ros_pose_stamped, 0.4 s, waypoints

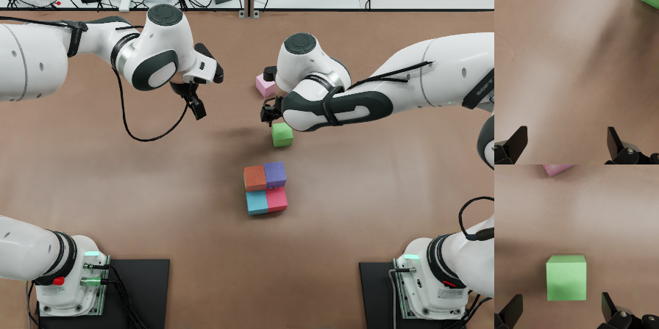R 411 -103 114, -1 0 -100, 14 -99 0, 89. L 427 180 179, -1 0 -100, -84 -55 1, 89. Camera -86 7 1022, 36 1 -93, 1 -100 0
right_pose: {position: {x: 0.4114, y: -0.1034, z: 0.1141}, orientation: {x: 0.997, y: 0.071, z: -0.003, w: 0.002}}
right_gripper: {position: 0.0890}
left_pose: {position: {x: 0.4268, y: 0.1802, z: 0.1794}, orientation: {x: 0.879, y: -0.476, z: -0.004, w: 0.002}}
left_gripper: {position: 0.0891}

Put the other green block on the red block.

right_pose: {position: {x: 0.4102, y: -0.1075, z: 0.0765}, orientation: {x: 0.997, y: 0.077, z: -0.004, w: 0.001}}
right_gripper: {position: 0.0892}
left_pose: {position: {x: 0.4274, y: 0.1795, z: 0.1791}, orientation: {x: 0.876, y: -0.482, z: -0.002, w: 0.000}}
left_gripper: {position: 0.0892}
